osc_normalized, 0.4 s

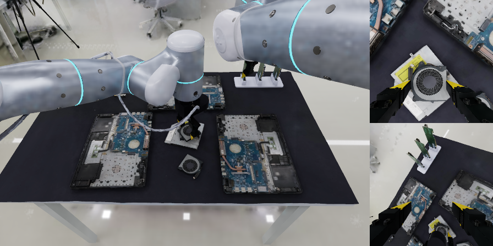R 749 -174 249, 31 1 -95, -83 -49 -27, 83. L 652 3 34, 0 0 -100, -85 -53 0, 69. Camera 110 11 679, 67 0 -74, -4 -100 -3

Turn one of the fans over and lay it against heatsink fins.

[-0.133, 0.124, 0.130, -0.049, -0.225, 0.393, -1.00, -0.006, -0.008, 0.236, -0.078, 0.058, 0.013, 0.32]
